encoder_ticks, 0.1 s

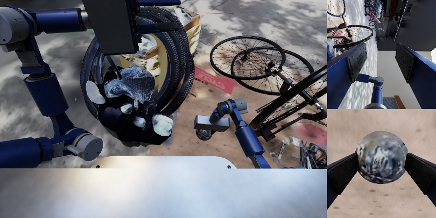R joints -78 90 78 -77 -1 82 18, 487 -235 107, 13 -2 -99, -11 -99 1, 73. L joints -124 -116 103 -119 -55 89 -65, 477 -19 742, 12 -99 0, 0 0 100, 45. Torso joints 16. Base. Camera 120 2 918, 54 0 -84, 0 -100 0
1160,3077,2941,1168,2040,2982,2254,73,637,729,3225,699,1424,3056,1305,45,16,0,0,2048

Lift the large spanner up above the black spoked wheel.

1231,3097,2969,1341,2027,2874,2235,32,637,729,3225,699,1424,3056,1305,45,16,0,0,2048
